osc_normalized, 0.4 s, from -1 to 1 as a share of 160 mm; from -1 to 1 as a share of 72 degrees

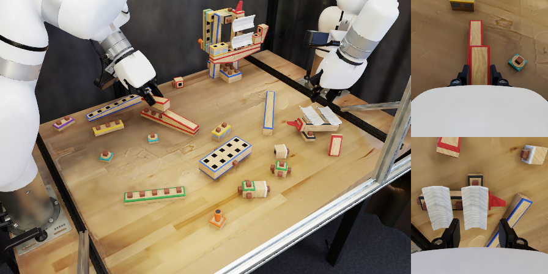R -187 -275 150, 28 7 -96, 37 91 18, 50. L 173 95 91, -61 -26 -74, -39 92 0, 31. Camera -679 499 700, 63 -45 -64, -58 -82 0

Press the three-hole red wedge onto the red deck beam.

[0.000, 0.000, 0.000, 0.000, 0.000, 0.000, -0.12, 0.090, 0.001, -0.177, -0.008, 0.036, 0.001, 1.00]
